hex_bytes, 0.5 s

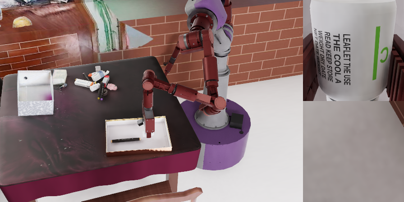R 123 1715 2623, -33 94 10, 28 -1 96, 92. L -16 1291 1416, 0 100 -1, -12 1 99, 30. Base. Head 43 48. Camera 1344, 0 61 79, 100 0 0

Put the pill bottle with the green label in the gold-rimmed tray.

8008008008008008000007F481197E7F380780EBE6800800807800800
